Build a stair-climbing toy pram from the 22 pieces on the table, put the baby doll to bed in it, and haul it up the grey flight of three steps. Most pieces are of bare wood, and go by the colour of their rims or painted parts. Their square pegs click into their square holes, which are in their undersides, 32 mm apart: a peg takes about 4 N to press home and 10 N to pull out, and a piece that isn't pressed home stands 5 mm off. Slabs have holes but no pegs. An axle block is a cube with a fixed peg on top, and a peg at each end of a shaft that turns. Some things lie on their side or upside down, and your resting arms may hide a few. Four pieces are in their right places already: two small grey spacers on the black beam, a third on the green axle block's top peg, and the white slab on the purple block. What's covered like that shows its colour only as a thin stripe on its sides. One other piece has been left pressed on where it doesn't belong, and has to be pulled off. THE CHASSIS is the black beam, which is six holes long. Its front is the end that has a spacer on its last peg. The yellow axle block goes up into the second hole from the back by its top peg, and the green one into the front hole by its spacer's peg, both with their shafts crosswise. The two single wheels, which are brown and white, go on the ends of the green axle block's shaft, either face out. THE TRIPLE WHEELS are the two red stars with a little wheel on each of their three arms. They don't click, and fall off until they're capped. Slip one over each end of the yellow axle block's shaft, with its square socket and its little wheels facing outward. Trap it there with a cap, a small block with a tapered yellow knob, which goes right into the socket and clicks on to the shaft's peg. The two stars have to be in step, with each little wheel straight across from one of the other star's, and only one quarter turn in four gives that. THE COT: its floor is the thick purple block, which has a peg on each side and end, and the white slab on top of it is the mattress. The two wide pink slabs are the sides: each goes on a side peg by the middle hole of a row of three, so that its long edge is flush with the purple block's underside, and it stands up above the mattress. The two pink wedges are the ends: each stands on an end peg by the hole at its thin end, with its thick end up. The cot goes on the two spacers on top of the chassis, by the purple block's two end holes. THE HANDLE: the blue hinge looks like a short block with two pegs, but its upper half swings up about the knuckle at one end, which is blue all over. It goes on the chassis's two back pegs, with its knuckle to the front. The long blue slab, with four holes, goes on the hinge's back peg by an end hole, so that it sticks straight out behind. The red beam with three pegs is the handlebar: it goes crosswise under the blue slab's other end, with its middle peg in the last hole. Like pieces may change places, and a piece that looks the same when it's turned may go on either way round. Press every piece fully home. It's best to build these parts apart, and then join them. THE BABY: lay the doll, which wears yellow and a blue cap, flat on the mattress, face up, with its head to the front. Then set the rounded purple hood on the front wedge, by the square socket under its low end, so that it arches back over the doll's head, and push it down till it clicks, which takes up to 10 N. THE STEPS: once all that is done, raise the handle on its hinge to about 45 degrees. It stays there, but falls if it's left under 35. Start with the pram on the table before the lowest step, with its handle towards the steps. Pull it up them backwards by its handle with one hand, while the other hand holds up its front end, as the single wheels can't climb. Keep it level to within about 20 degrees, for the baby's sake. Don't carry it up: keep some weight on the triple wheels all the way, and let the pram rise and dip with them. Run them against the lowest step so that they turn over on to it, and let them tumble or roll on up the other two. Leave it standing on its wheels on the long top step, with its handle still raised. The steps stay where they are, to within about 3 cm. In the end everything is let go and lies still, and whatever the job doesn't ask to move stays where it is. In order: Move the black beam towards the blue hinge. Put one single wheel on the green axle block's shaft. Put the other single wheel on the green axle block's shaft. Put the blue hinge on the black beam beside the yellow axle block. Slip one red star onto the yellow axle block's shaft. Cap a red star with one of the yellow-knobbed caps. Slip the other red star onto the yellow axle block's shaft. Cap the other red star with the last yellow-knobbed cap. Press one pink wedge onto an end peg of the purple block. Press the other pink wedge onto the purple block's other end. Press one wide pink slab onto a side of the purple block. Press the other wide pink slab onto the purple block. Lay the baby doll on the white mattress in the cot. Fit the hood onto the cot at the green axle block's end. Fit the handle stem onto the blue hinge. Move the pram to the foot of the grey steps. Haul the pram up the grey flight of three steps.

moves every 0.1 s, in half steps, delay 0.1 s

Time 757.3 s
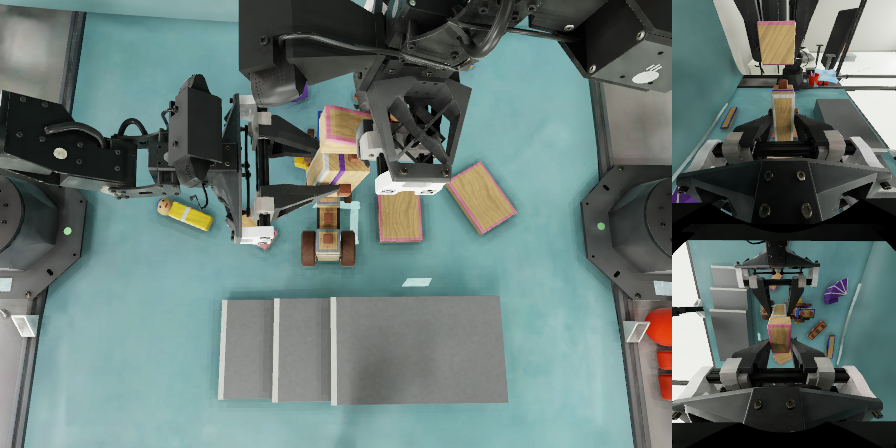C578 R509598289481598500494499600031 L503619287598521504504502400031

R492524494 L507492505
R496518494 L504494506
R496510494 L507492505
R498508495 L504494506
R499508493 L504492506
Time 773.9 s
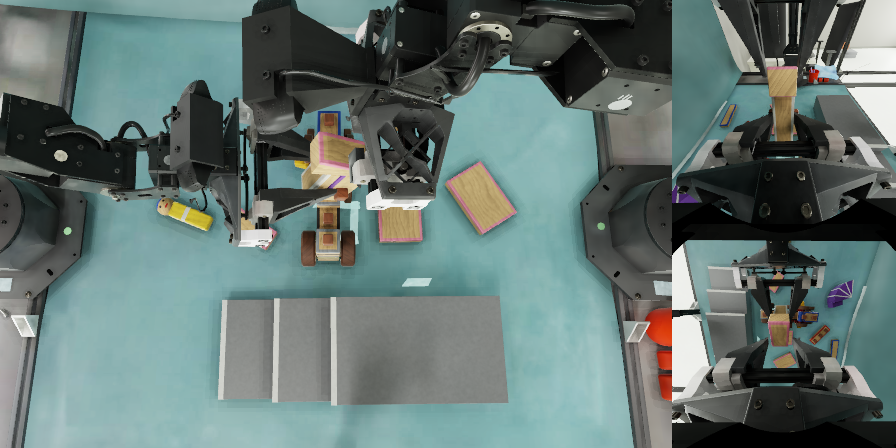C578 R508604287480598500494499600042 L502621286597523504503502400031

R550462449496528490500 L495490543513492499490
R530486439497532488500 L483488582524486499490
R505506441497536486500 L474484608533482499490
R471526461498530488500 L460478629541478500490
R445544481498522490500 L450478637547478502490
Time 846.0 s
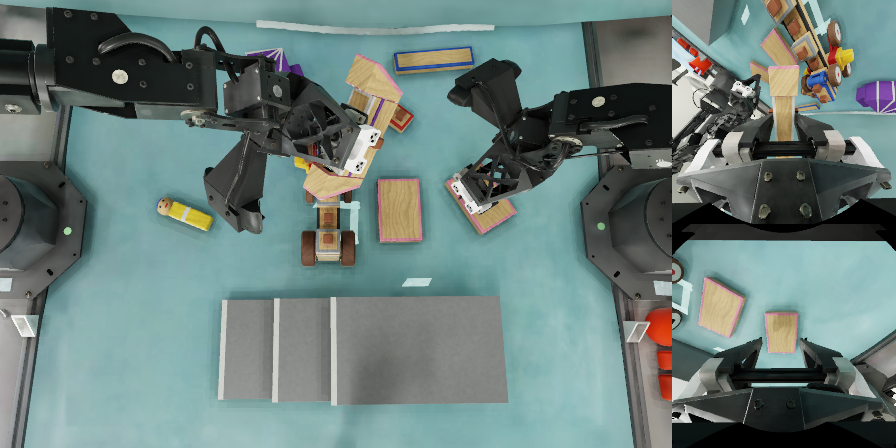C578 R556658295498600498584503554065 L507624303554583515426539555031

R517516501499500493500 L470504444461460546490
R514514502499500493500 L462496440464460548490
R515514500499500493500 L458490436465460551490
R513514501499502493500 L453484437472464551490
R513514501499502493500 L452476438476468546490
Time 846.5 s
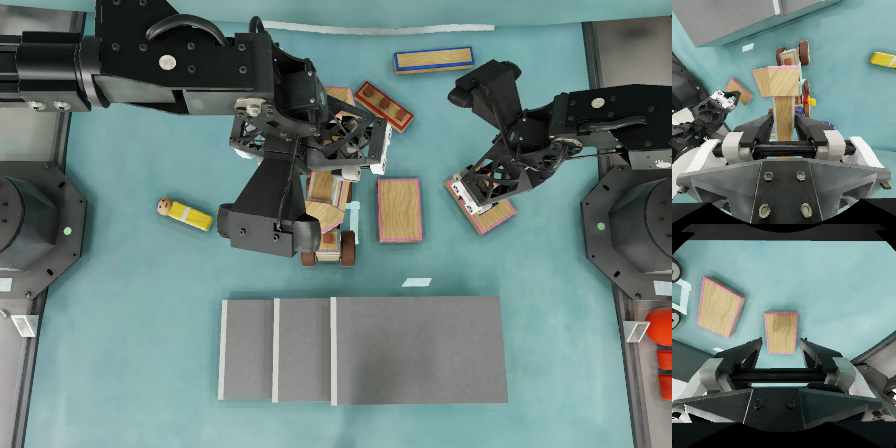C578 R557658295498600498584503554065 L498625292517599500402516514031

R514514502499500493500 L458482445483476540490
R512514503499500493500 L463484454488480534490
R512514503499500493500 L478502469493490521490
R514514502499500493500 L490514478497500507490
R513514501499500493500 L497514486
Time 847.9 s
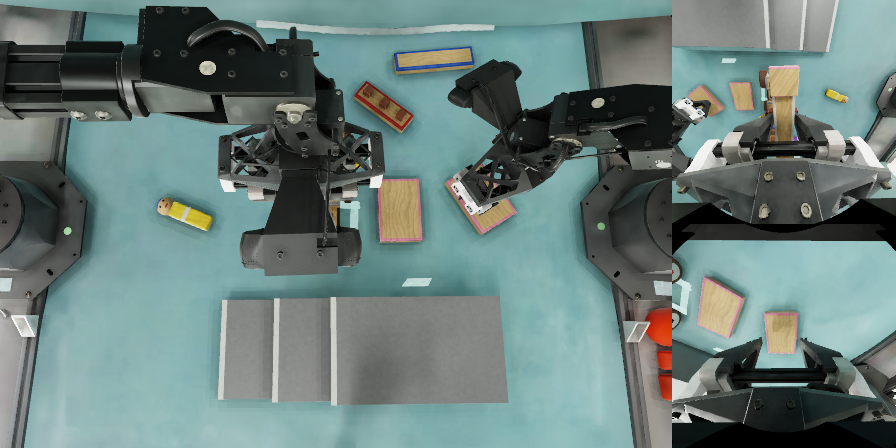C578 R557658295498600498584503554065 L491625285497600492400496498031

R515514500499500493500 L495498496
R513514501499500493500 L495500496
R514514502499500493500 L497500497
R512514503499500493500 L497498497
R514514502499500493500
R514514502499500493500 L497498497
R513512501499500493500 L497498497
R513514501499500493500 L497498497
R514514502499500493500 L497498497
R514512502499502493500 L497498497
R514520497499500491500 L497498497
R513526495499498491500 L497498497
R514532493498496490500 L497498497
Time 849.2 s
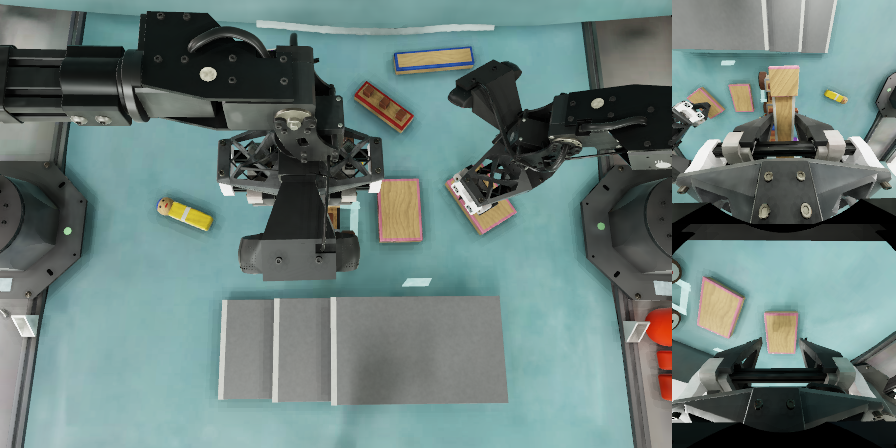C578 R557659295498600498584503554065 L491625284496600492400496499031

R517534492498496488500 L497498497
R518536494498498488500 L499498497
R518536493498496488500 L499496497
R518528494499498491500 L497498497
R515520495499498491500
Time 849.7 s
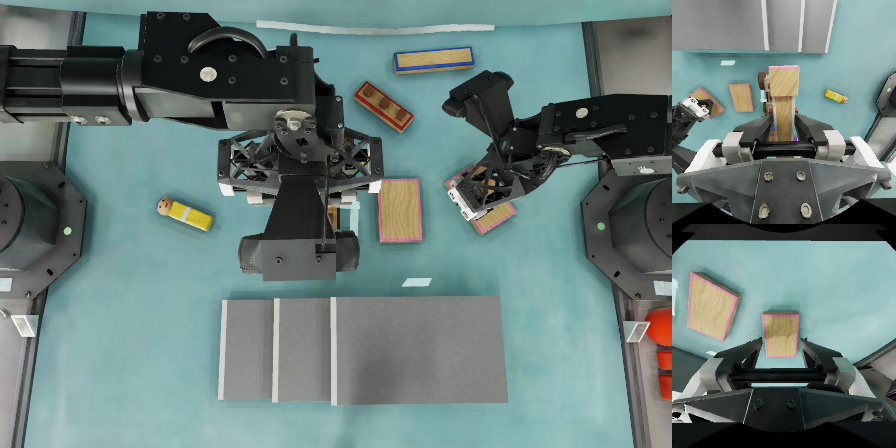C578 R557663294500600498584501555065 L491625284496600492400496499031

R515516495499498491500
R514514497499500493500 L499498497
R514514497499498493500
R516514498499498493500 L499498497
R516514498499498491500
R515514500499500493500 L499498497
R516514498499500491500
R515514500499498493500
R514514497499498493500
R514514497499498493500
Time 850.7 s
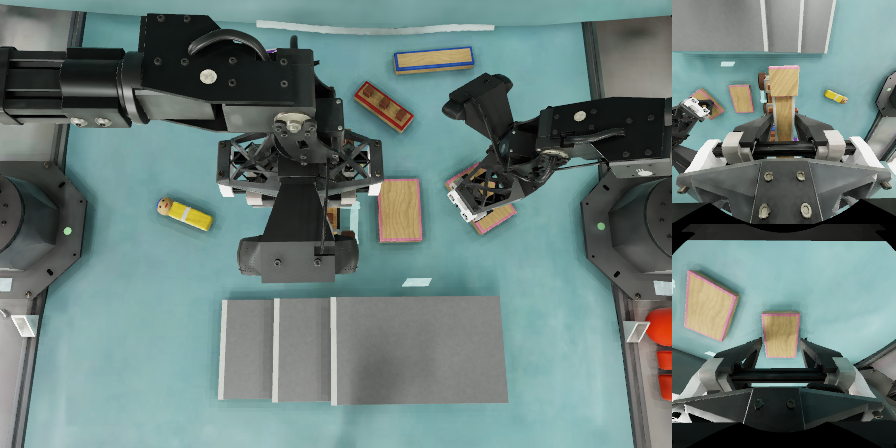C578 R557663294501600498584501555065 L491625284496600492400496500031

R516514498499498491500
R518514499499500491500
R518516499498500490500
R520516500498500490500
R520516500498500488500
R520516500498500490500
R517514501499498491500 L501496498
R515514500499500491500
R515514500499500491500
R515514500499500493500
R515512500499500493500
R514512502499500493500 L500496500
R515512500499500493500
R515512500499498493500
R515512500499500493500
R514512502499500493500
R515512500499500493500
R515512500499500493500
R515512500499500493500
R513512501499500493500
R515512500499500493500
R513516501499498493500
R513520501499498493500
R513524501499498493500
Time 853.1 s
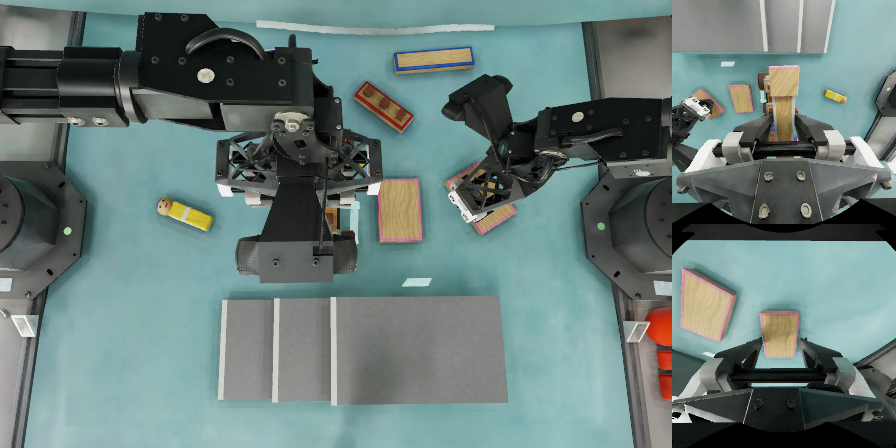C578 R558664294502600498584500555065 L491625284496600492400496500031

R513526501498500495500
R515526500499500493500
R517528501499500493500
R517526501499500493500
R517528501499498493500
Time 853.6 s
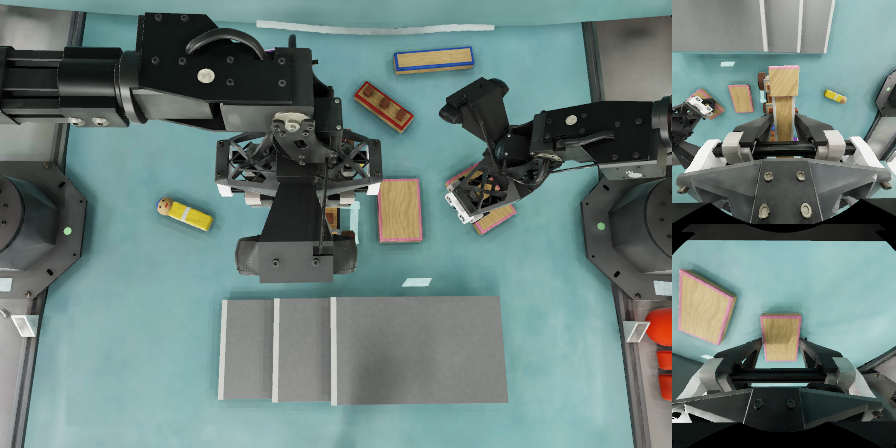C578 R557666294501600498584501555065 L490625284496600492400496500031

R517526501499498493500
R519526502499500493500
R519522502499500493500
R520518500499500493500
R517516501499500493500
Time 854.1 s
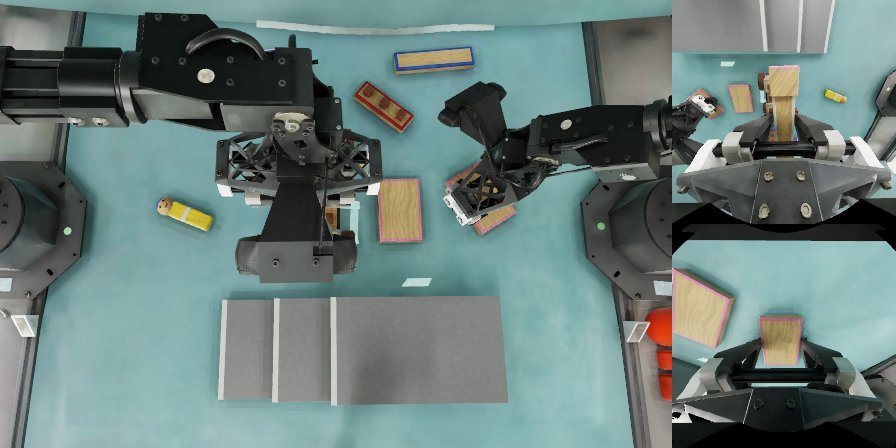C578 R557668294500600498584501555065 L490625284496600492400496500031

R517514501499500493500
R520514500499500491500
R520514500498500490500
R517514501499498491500
R517514501499500493500
R515514500499500493500
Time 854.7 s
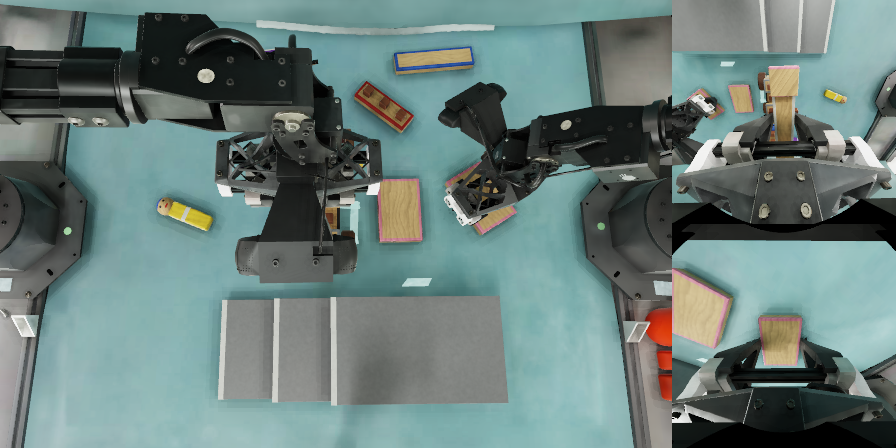C578 R557668294500600498584501555065 L490625284496600492400496500031

R517514501499500493500
R517512501499500493500
R517512501499500493500
R517514501499500491500
R517514501499500493500
R517512501499500493500
R517512501499500493500
R517512501499500493460
R517514501499500493460
R517514501499500493460
R517512501499500493460
R517512501499500493460
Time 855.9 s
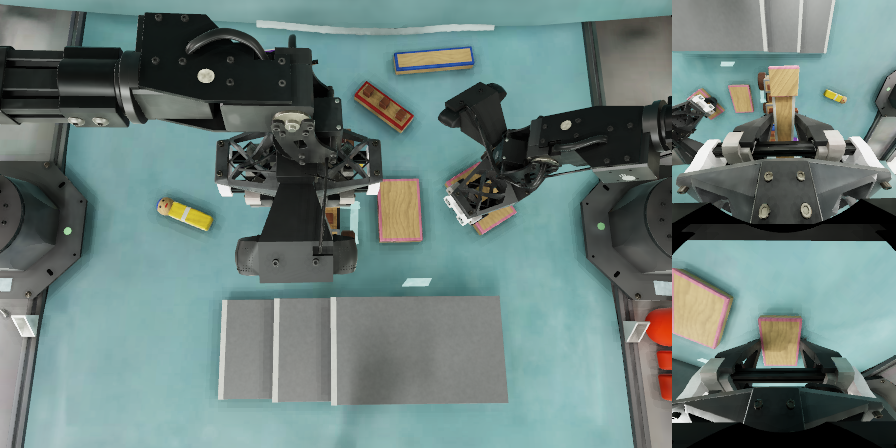C578 R557668294500600498584501555063 L490625284496600492400496500031

R517514501499500491490
R517514501499500491490
R517512501499500493490
R517512501499500493490
R515512500499500493490
R517512501499498493490
R517514501499498491490
R517514501499500491490
R517512501499500493490
R518514499497500492490
R517514501497500492490
R517512501499500493490
R517512501499500491490
R518514499499500491490
R517496501499500493490 L511506500501500503490
R515480500499500493490 L522510500502502501490
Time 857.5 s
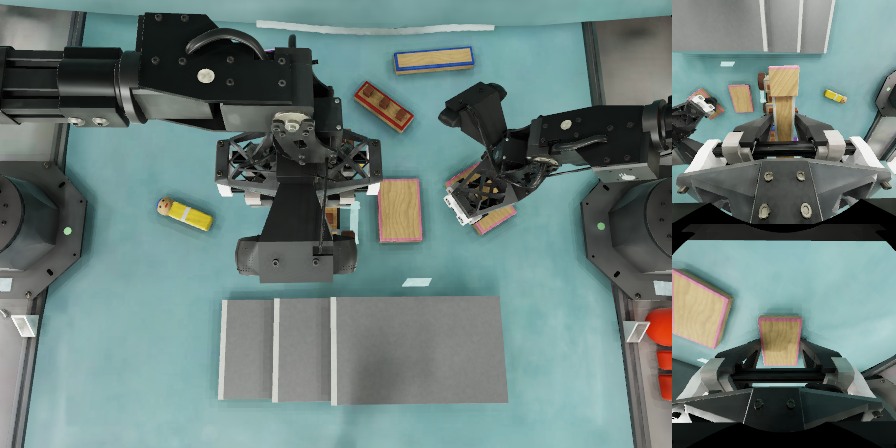C578 R557668294500600498584501555063 L491625284496600492400496500031

R511466489499510506490 L537524500504504502490
R502460479502520520490 L546536500505504504490
R504462465501528533490 L537544500503504503490
R508466456499530539490 L522544500
R511470455493532543490 L513538499
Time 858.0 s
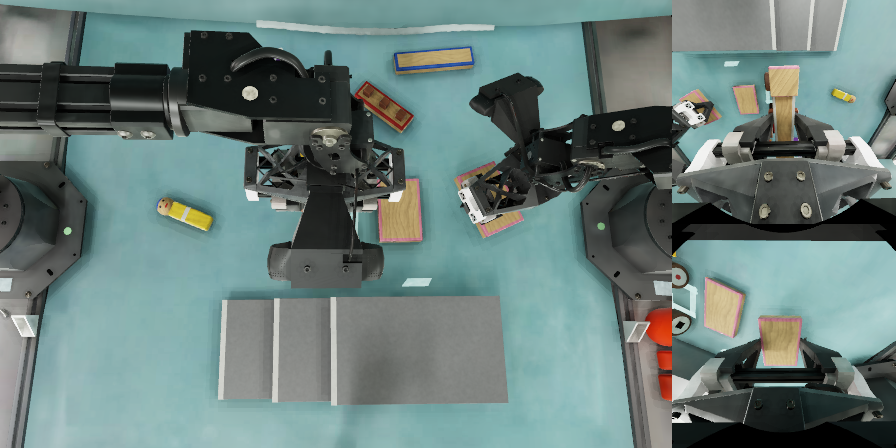C578 R557659290484599500590515541063 L497629284495600494400495501031

R512474455489530541490 L506536501
R514480462484528537490 L500530500
R515486465482522532490 L497524501
R514492473483518525490 L500518500
R514496478485514520490 L498518499
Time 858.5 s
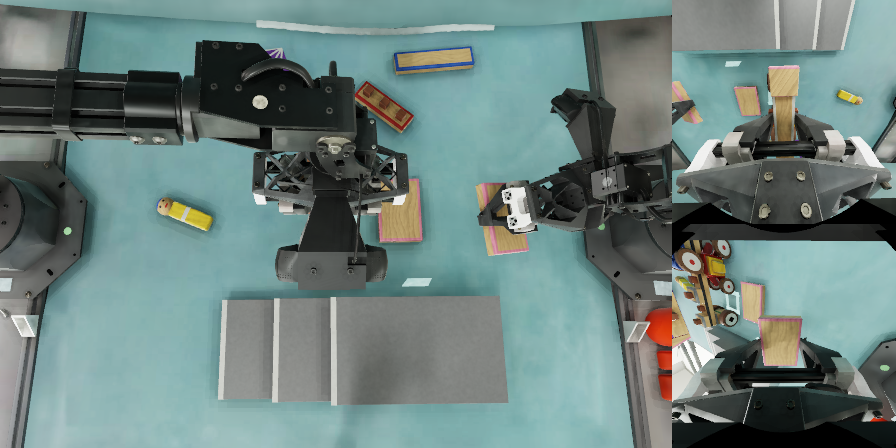C578 R557649281451587497586549516063 L498632284496600494400496501031

R512502481488510512490 L500516500
R513508486491506507490 L499518502
R509512493 L499516502
R508516497 L500516500
R507518499501500492490 L499516502
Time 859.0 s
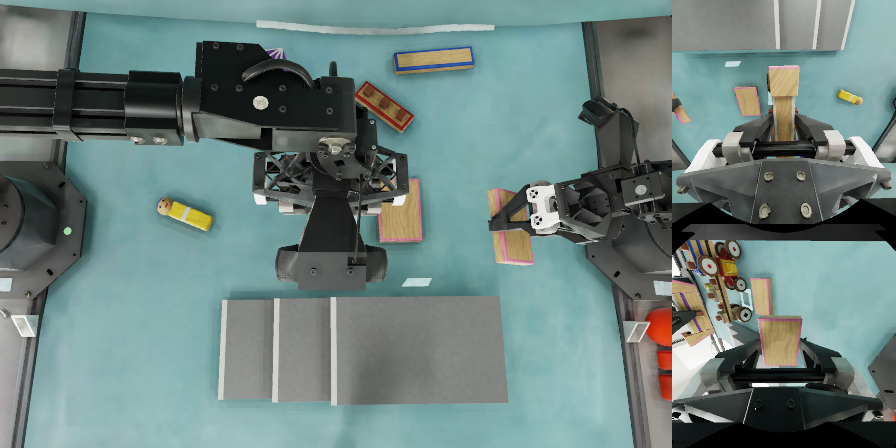C578 R557646278440580494580560505063 L498632284496600494400496501031

R506518501503498493490 L499516502
R508518501503496493490 L499516502
R508518501503498493490 L499518502
R508520501503498493490 L499516502
R507520503503498493490 L499516502
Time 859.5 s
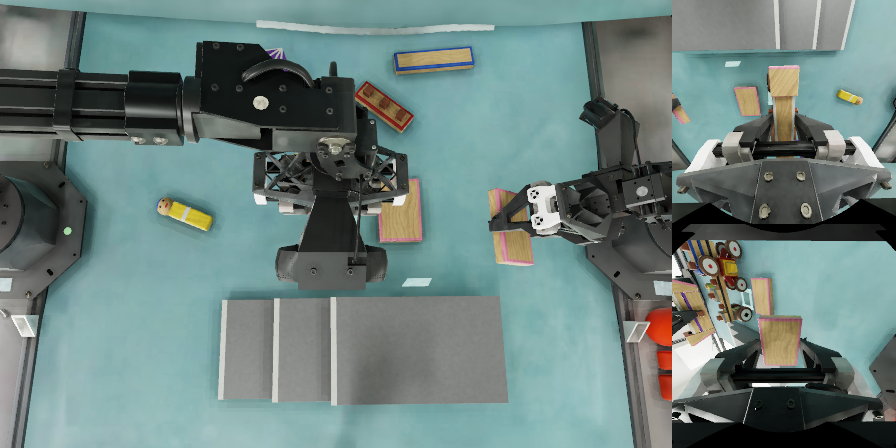C578 R557646278440579494579561504063 L498632284496600494400496501031

R506518501503496493490 L500516500
R508520501504498491490 L500516500
R508520501504498491490 L497516501
R508518501503496493490 L500516500
R508518501501498492490 L499516502
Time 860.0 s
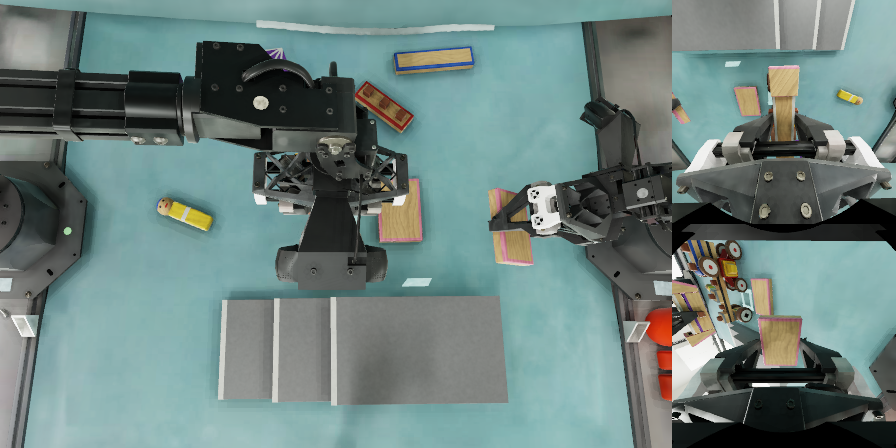C578 R557646278439579494579561505063 L498632284496600494400496501031

R507520503501498492490 L500516500
R507518505504498491490 L500516500
R508520506504500491490 L497518501
R507518505504500491490 L499516502
R507518503501498492490 L499516502
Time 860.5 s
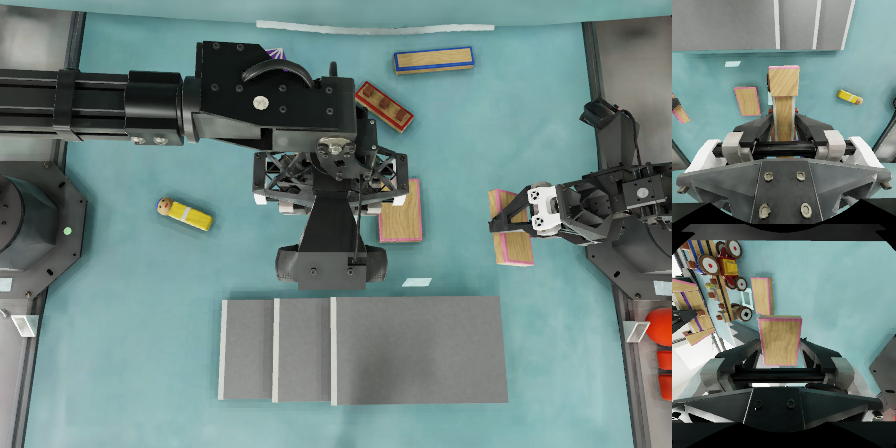C578 R558646278439579494579561505063 L498632284496600494400496501031

R508520501501496492490 L499516502
R507520503501498492490 L499516502
R507518505503500493490 L500516500
R507518505504500491490 L500516500
R507518505503500493490 L499516502
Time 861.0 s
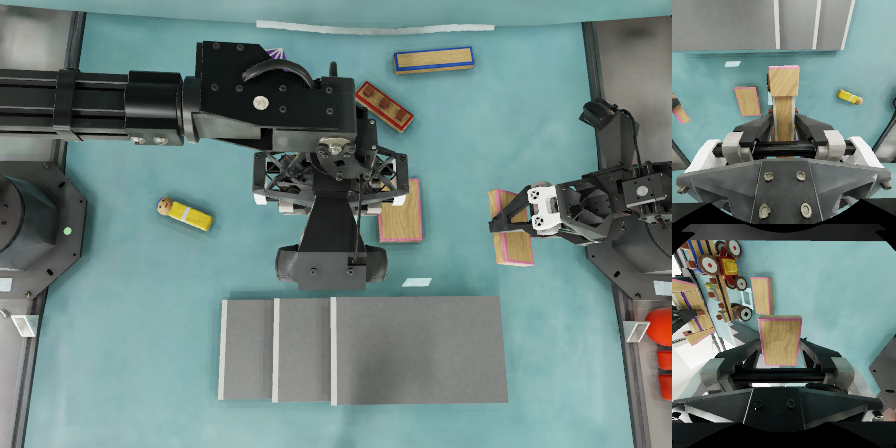C578 R558646278439579494579561504063 L498632284496600494400496501031

R507520503504498491490 L499516502
R508520501503498493490 L500516500
R506518501501498492490 L499518502
R506518501501498492490 L499516502
R506518501503498493490 L499516502
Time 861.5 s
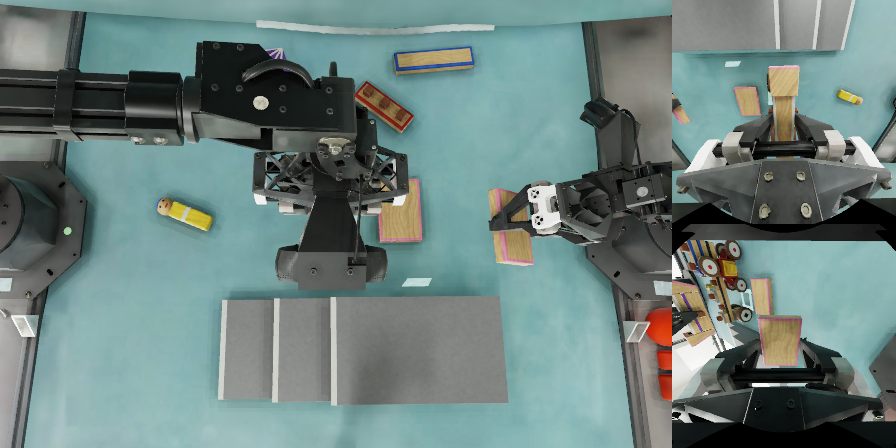C578 R558646278439579494579561504063 L498632284496600494400496501031

R507518503504498491490 L500516500
R506518501503498493490 L500516500
R506518501501496492490 L499516502
R506518501501496492490 L499516502
R507518503501498492490 L499516502
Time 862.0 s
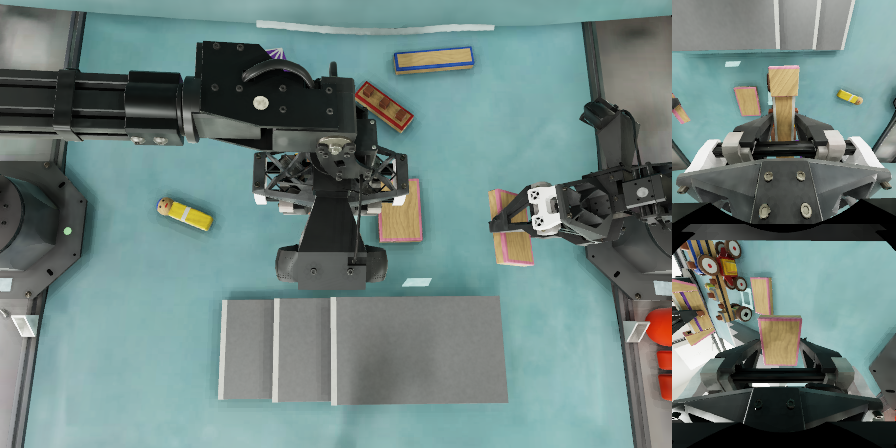C578 R558646277440579493579561505063 L498632284496600494400496501031

R507518505504500491490 L500516500
R507518503504500491490 L499516502
R507518503503498493490 L499516502
R506518501503496493490 L500516500
R506518502503498493490 L499516502
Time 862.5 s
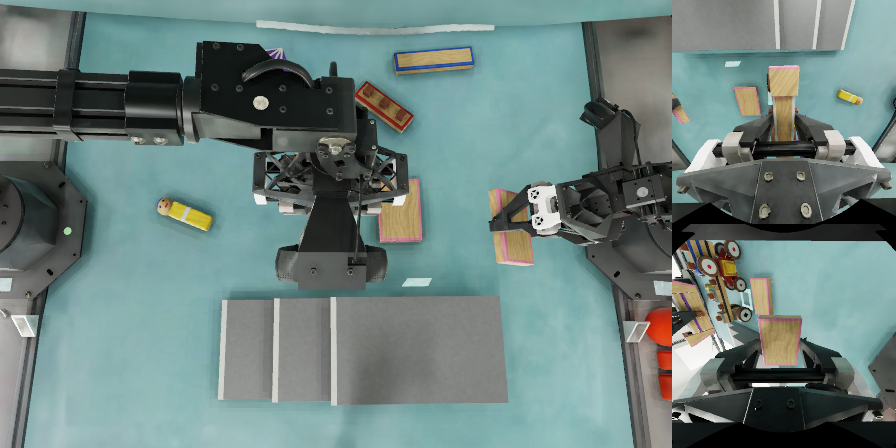C578 R558646278440580494579561504063 L498632284496600494400496501031

R506518502503498493490 L499516502
R506518502503498493490 L499516502
R508520501502498490490 L499516502
R507518503501498492490 L500518500
R506518502501498492490 L497524501502500505490
R507518503504500491490 L497530501502500505490
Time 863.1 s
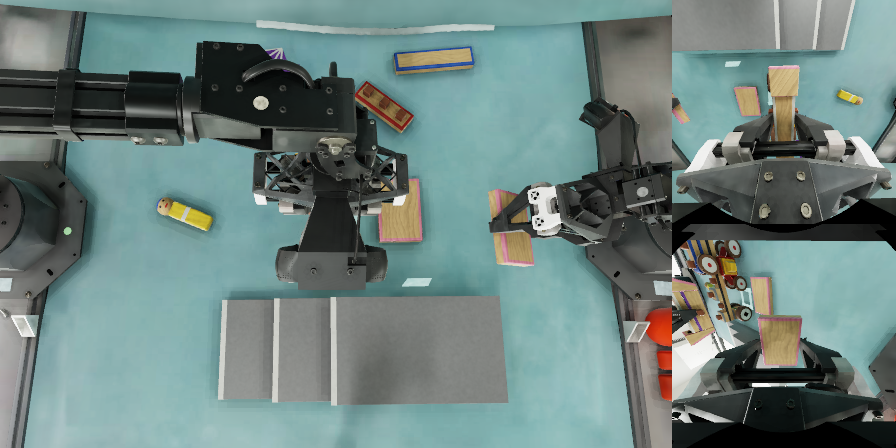C578 R558646277440579493579561505063 L498632284496600494400496502031

R507518505503500493490 L496530498501500507490
R506518502503498493490 L497528501499498506490
R506518502503496493490 L497528501499498506490
R506518502503498493490 L497528501
R507518503503498493490 L497528501502498505490
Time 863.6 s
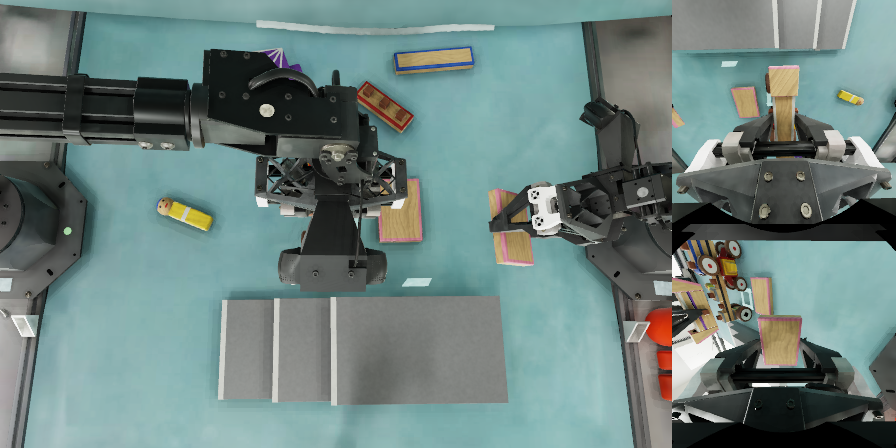C578 R558646278439579494579561505063 L498635284495600494400495502031

R507518503503498493490 L497524501
R507518503501498492490 L497522501
R507520503504498491490 L497520501
R507518505503500493490 L498518499
R507518503501500492490 L498518499
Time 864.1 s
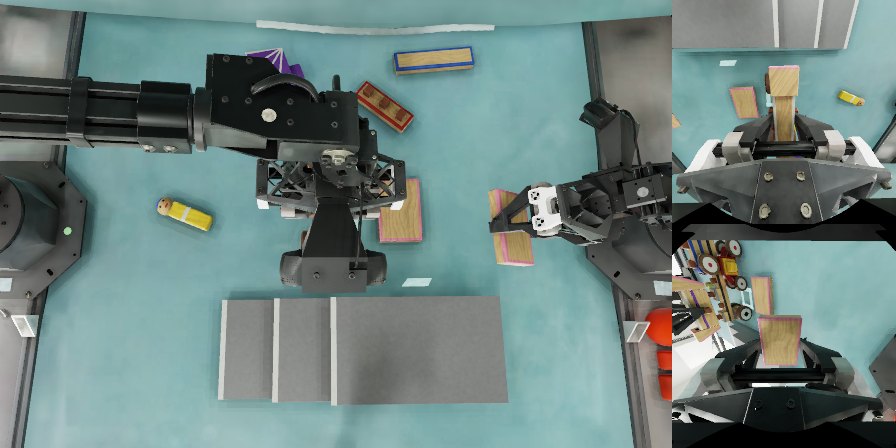C578 R558646278439579494579561505063 L498636284494600495400494501031

R508520501502498490490 L498518504
R507520503504498491490 L497518501
R507520503504498491490 L498516499
R507518503503498493490 L497518501
R506518502501498492490 L497514501
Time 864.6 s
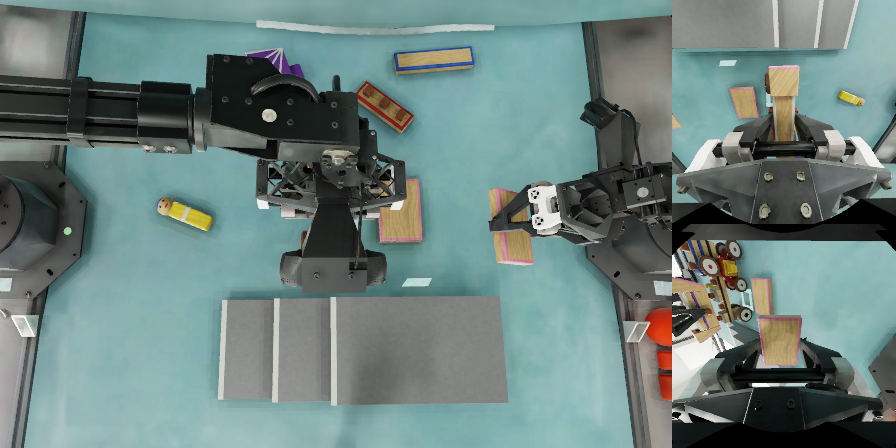C578 R558646278439579494579561504063 L498636284494600495400494501031

R506518501501498492490 L498516499
R507518503503498493490 L498516499
R506518502503498493490 L497516501
R507518503503498493490 L497516501
R507520503502500490490 L499516502
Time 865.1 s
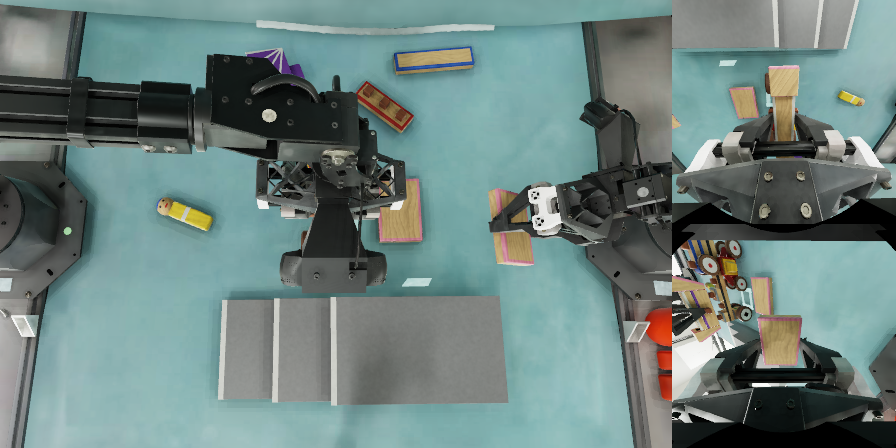C578 R558646278439579494579561505063 L497636284494600495400494501031

R507520503502500490490 L497516501
R507520503502498490490 L497518501498500506490
R507520503504498491490 L497520503498500506490
R506518502503498493490 L499520502496498505490
R506518502503498493490 L499518502
R506518502501498492490 L498518504
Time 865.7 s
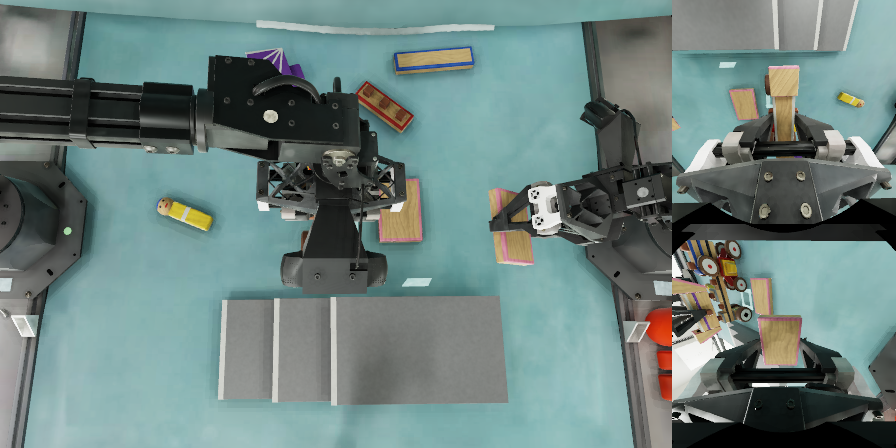C578 R558646278439579494579561504063 L497636283494600494400494501031

R506518502501498492490 L498520506498502504490
R507518503503498493490 L498522506498500504490
R507518505504498491490 L497524507499494506490
R507518505504500491490 L499524508500498504490
R507520505502500490490 L497526507500502504490
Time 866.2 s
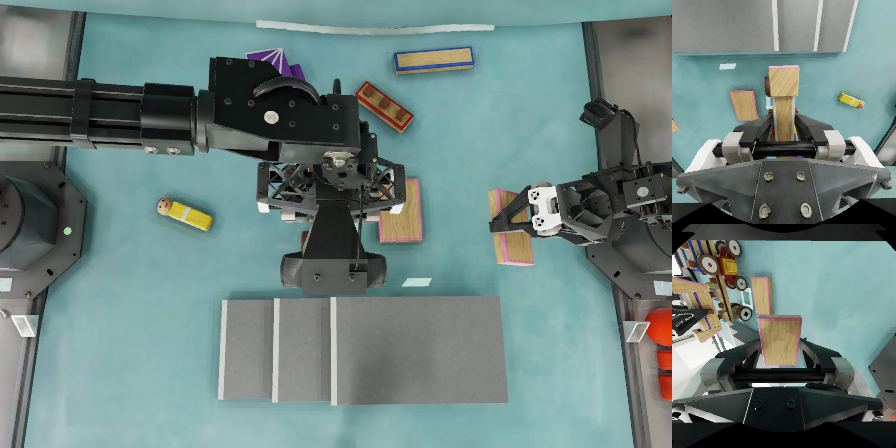C578 R558646278440579494579561505063 L497637283494600493400494501031

R506518502503498493490 L497526507
R506518502503498493490 L497528507499498506490
R506518502503498493490 L495526507499496506490
R506518502503498493490 L495528507499498506490
R506518501501498492490 L497528507499498506490
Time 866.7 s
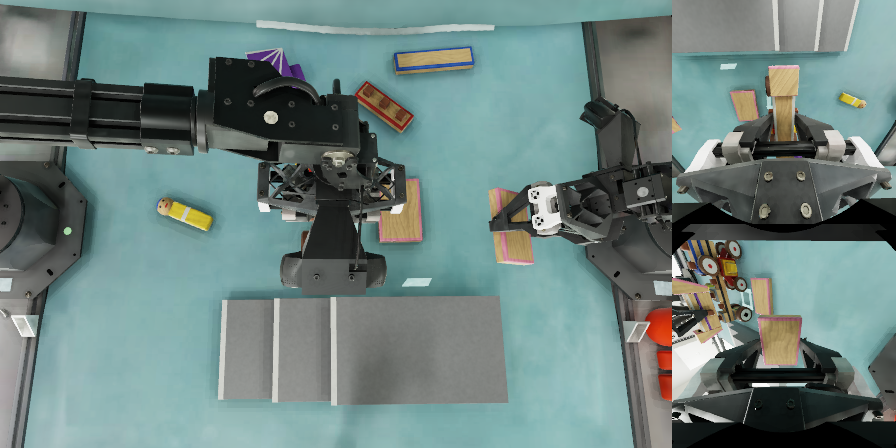C578 R558646278439579494579561505063 L498637283495600493400495502031

R507520503501498492490 L497528507499498506490
R506518502501498492490 L497528507499498506490
R507518505504500491490 L497528507499498506490
R507520503504500491490 L495528507499498506490
R507518503504498491490 L497526507499498506490
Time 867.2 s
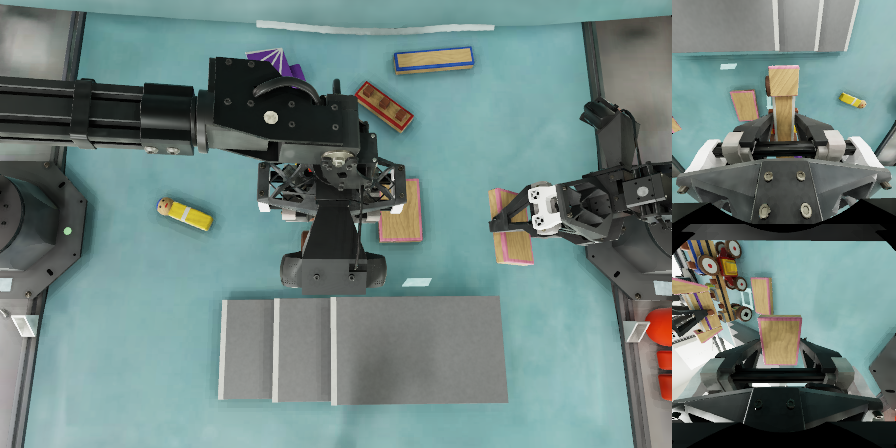C578 R558646278439579494579561504063 L498637283495600493400495502031

R506518501503496493490 L497528507499498506490
R506518502503498493490 L495526507499498506490
R506518502503498493490 L494528508499498506490
R506516502503498493490 L495528507499498506490
R508520501501498492490 L495528507499498506490
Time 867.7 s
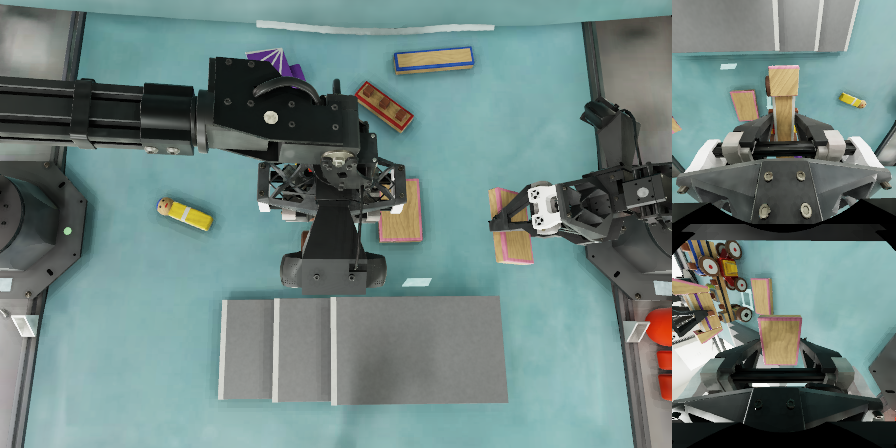C578 R558646278439579494579561504063 L498637283495600493400495502031

R508520501501498492490 L496528505499498506490
R507520503502498490490 L495528507499498506490
R507518503504498491490 L497528507499498506490
R507520505504498491490 L496528505499498506490
R505518504503498493490 L495528507499498506490
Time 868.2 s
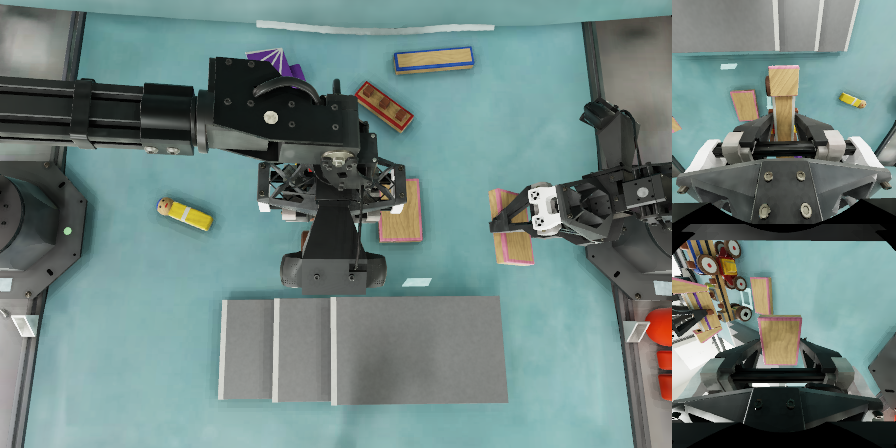C578 R558646278440579494579561504063 L498637283495600493400495502031

R506518502503498493490 L494528508499498506490
R505516504503498493490 L495526507499498506490
R507518503503498493490 L495528507499498506490
R506518502501498492490 L495524507499498506490
R507518505503500493490 L498522506499498506490
R507518505504500491490 L498516506
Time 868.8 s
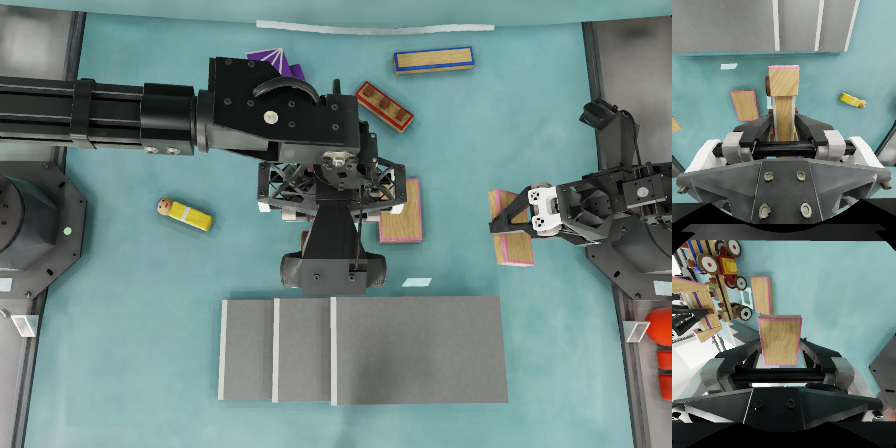C578 R558646277439579494579561505063 L498637283495600493400495502031

R507518505504498491490 L497512507
R506516502503498493490 L499510508
R506518502503498493490 L501506507499498502490
R506518502501498492490 L503502508
R506518502501498492490 L503498508
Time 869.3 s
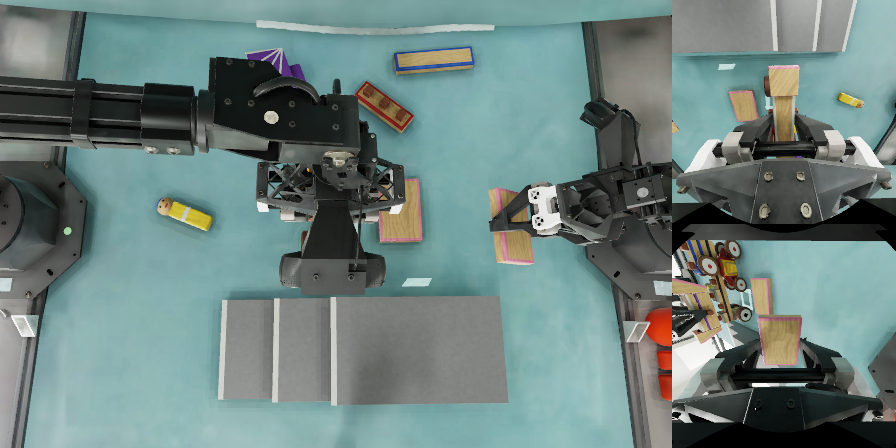C578 R558646278440579494579561505063 L497637283493600493400494502031

R506518502503498493490 L503498508
R505516504503500493490 L506500507
R507518505503500493490 L506502507
R505516504503498493490 L505502509
R506518502503498493490 L505504509
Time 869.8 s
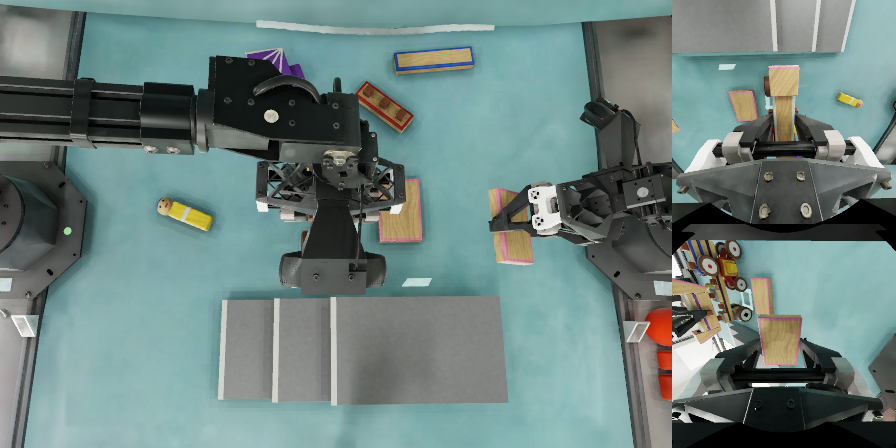C578 R558646278439579494579561504063 L497636283493600493400493502031

R506518502501498492490 L505504509
R506518502503498493490 L506504507
R507518503504498491490 L505504509
R507518505504498491490 L505504509
R506518502501498492490 L505504509
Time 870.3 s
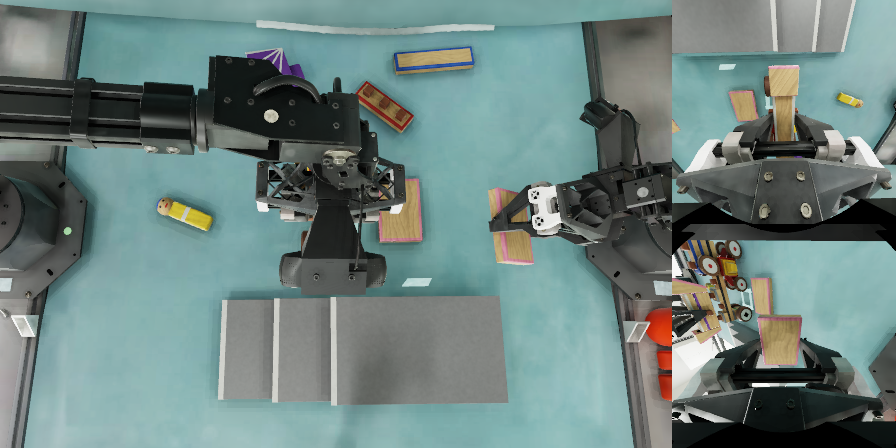C578 R558646278439579494579561505063 L497636283493600493400493502031

R506518502501498492490 L503504508
R507518505503500493490 L504504506
R507518505504500491490 L505504509
R505518504503500493490 L505504509
R506518502503498493490 L505504509
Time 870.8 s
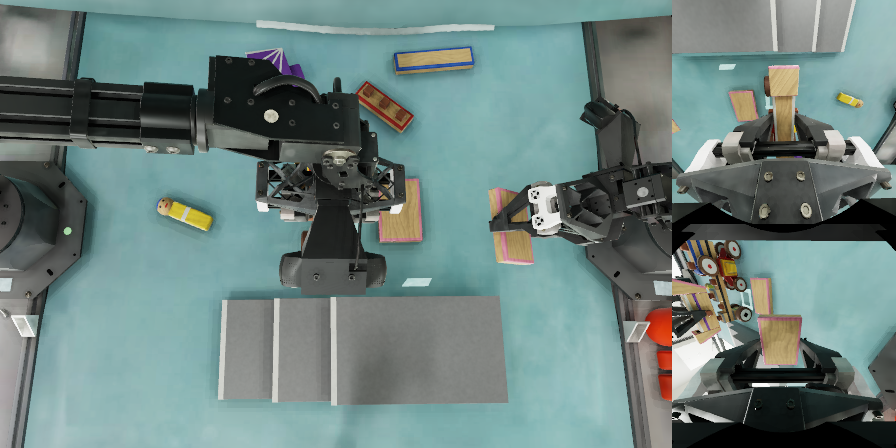C578 R558646278440579494579561504063 L497636283493600493400493502031

R506518502503498493490 L503504508
R506518501501498492490 L504506506
R506518501501498492490 L504504506
R507520503504498491490 L504504506
R507518503504498491490 L504504506
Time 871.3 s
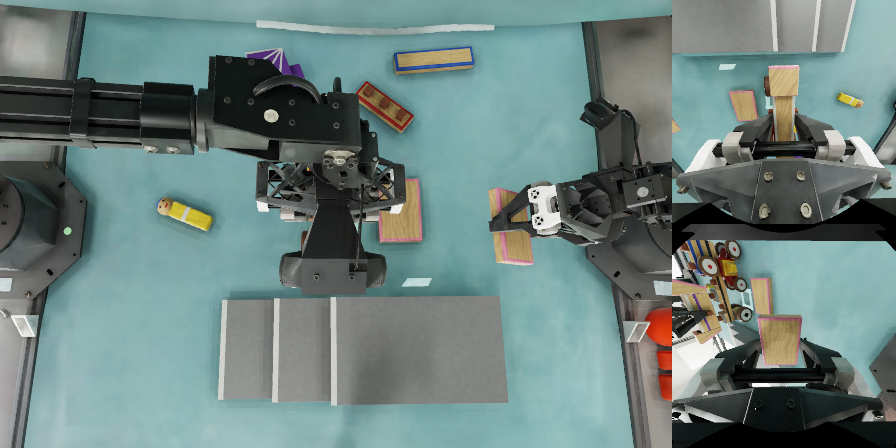C578 R558646278439579494579561504063 L497636283493600493400493502031

R506518502504498491490 L503506508
R506518501501496492490 L503504508
R506518501501496492490 L504504506
R506518502501498492490 L503504508
R505518504503500493490 L504504506
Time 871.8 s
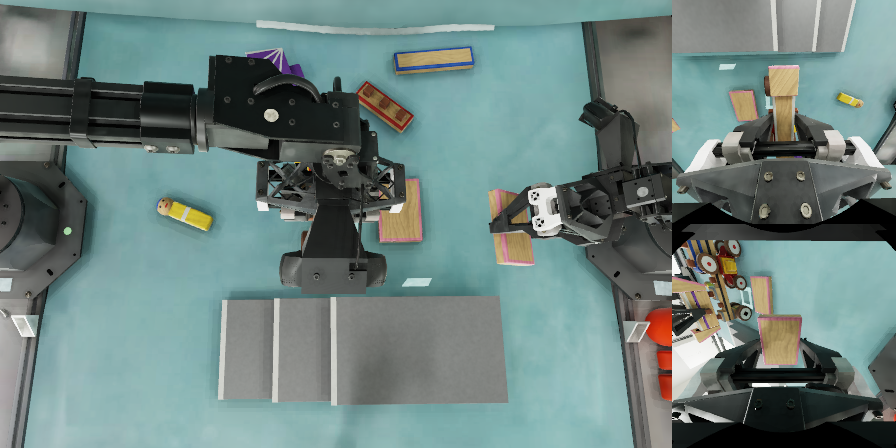C578 R558646277440579493579561505063 L497636283493600493400493502031

R506518502504498491490 L504504506
R506518502503498493490 L503506508
R507518503503498493490 L504506506
R506518502503498493490 L503506508
R508520501502498490490 L503506508
R506518501501498492490 L503508508500496500490
R506518502503498493490 L504508510
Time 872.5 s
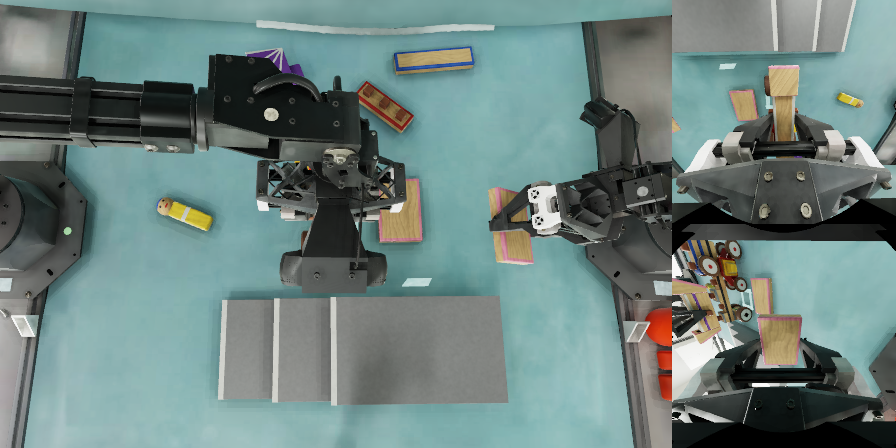C578 R558646278439579494579561504063 L497636283493600493400494502031

R507518503504498491490 L502510510
R507518503504498491490 L502510512501496503490
R506518502501498492490 L502510510
R506518501501498492490 L502512510
R506518502503498493490 L502508510
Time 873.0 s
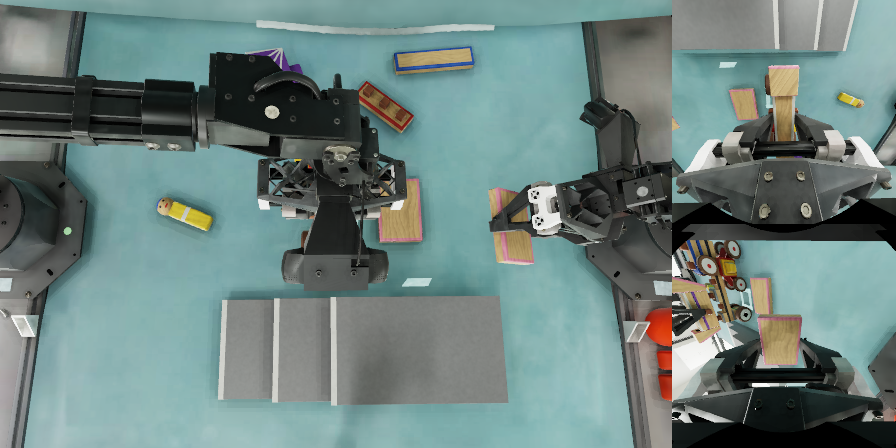C578 R558646278440579494579561504063 L498637284494600493400494501031

R506518502503498493490 L502508510
R506518502503498493490 L503508508
R506518502501498492490 L503508508
R506518502501498492490 L503508508
R506518502503500493490 L503508508
